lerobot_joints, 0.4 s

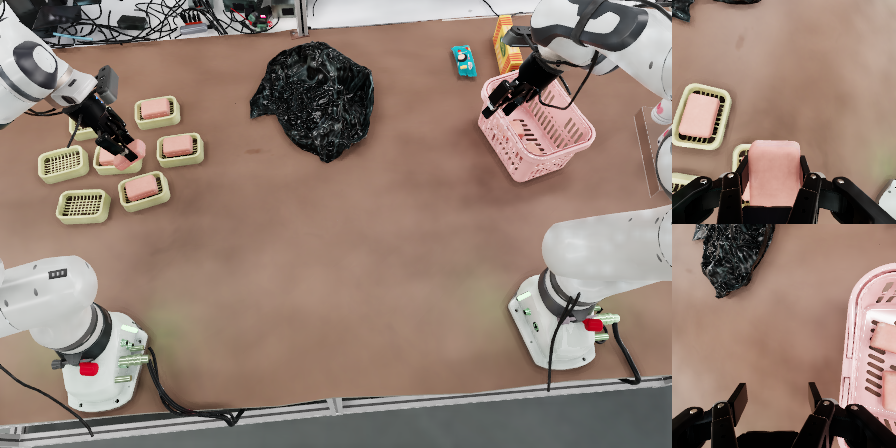R joints -6 -19 5 -146 31 120 -39, 406 -436 240, -3 41 -91, 35 -85 -40, 68. L joints 12 -3 -12 -137 -27 117 91, 420 442 186, -22 -41 -89, -93 -20 32, 54. Camera -288 -18 1116, 45 -2 -90, -8 -100 -2
{"right_j1.pos": -6.4, "right_j2.pos": -18.9, "right_j3.pos": 5.0, "right_j4.pos": -146.2, "right_j5.pos": 31.4, "right_j6.pos": 120.5, "right_j7.pos": -39.4, "right_grip.pos": 75, "left_j1.pos": 11.6, "left_j2.pos": -3.2, "left_j3.pos": -11.8, "left_j4.pos": -136.9, "left_j5.pos": -27.4, "left_j6.pos": 116.6, "left_j7.pos": 90.7, "left_grip.pos": 59}

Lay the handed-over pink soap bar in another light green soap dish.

{"right_j1.pos": -11.1, "right_j2.pos": -22.0, "right_j3.pos": 7.6, "right_j4.pos": -149.8, "right_j5.pos": 17.3, "right_j6.pos": 125.8, "right_j7.pos": -33.6, "right_grip.pos": 75, "left_j1.pos": 13.5, "left_j2.pos": -11.0, "left_j3.pos": -11.3, "left_j4.pos": -147.3, "left_j5.pos": -14.1, "left_j6.pos": 129.4, "left_j7.pos": 96.0, "left_grip.pos": 15}
